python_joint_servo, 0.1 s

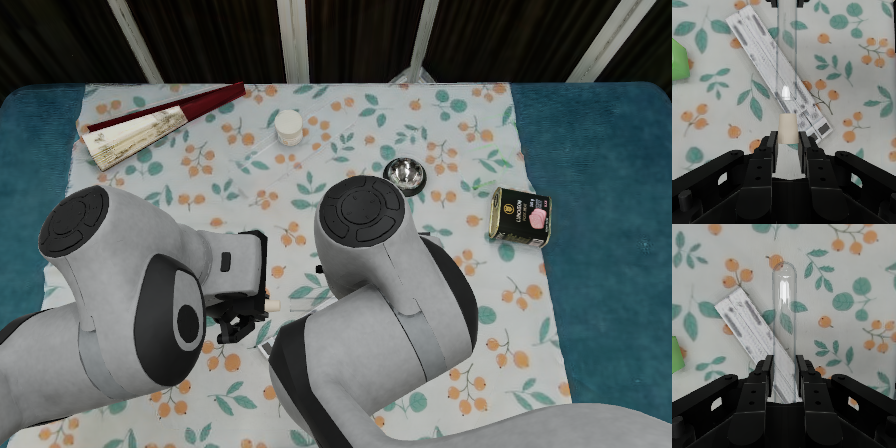R joints 1 -7 27 -150 -2 141 72, 377 -64 152, 0 -8 -100, -100 -4 0, 19. L joints -10 -12 -8 -158 -38 147 56, 369 91 155, 1 -33 -95, -100 -4 0, 19. Camera 220 -16 825, 38 0 -92, 3 -100 1
right.servo_j([0.021, -0.125, 0.473, -2.614, -0.030, 2.467, 1.264])
right.gripper.move(0.019)
left.servo_j([-0.180, -0.217, -0.142, -2.762, -0.659, 2.564, 0.972])
left.gripper.move(0.019)

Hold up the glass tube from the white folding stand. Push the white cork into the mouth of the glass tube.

right.gripper.move(0.000)
left.servo_j([-0.184, -0.198, -0.148, -2.750, -0.665, 2.572, 0.971])
left.gripper.move(0.000)
